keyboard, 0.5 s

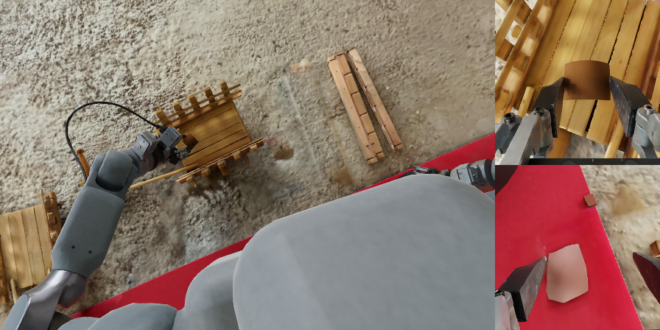R 448 1076 127, -55 83 -7, -13 0 99, 78. L -177 1078 278, 45 78 44, 72 -3 -69, 40. Camera 1191, 0 98 19, 100 0 0

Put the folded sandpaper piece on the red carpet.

L> a6 r61 s33 e2 j1 x5
